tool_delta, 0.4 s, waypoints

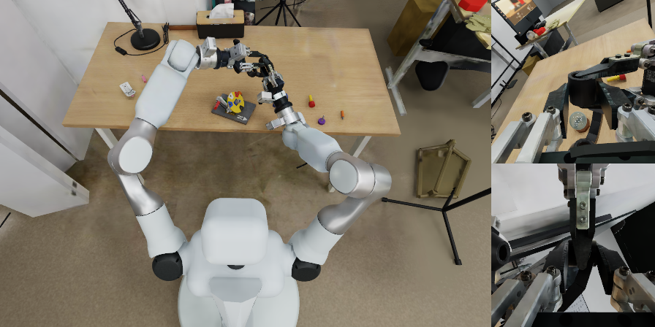R 68 649 769, -41 -50 76, 40 -85 -34, 28. L 71 649 775, 91 29 31, 16 43 -89, 28. Camera 877, 1 88 48, 100 -1 0

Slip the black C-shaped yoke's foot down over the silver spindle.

R499500500499500500510 L500501500500500500487
